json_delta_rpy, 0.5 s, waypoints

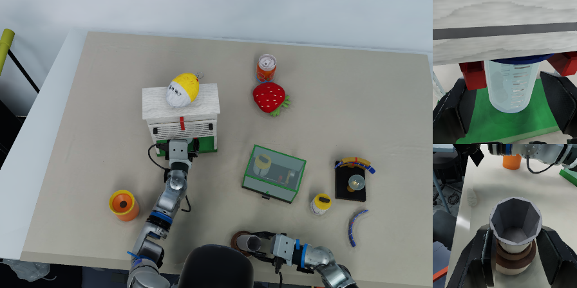R 164 -73 82, 20 93 -30, 98 -18 12, 40. L 463 135 75, 99 0 -15, 0 -100 0, 61. Camera -34 12 1058, 44 3 -90, 7 -100 1

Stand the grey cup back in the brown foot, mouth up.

{"right": {"position": {"x": 3.7, "y": 7.5, "z": 3.9}, "rotation": {"roll": -11.1, "pitch": 6.2, "yaw": -0.9}, "grip": 0.36}, "left": {"position": {"x": 0.0, "y": 0.1, "z": 0.1}, "rotation": {"roll": 0.0, "pitch": 0.0, "yaw": -0.1}, "grip": 0.75}}
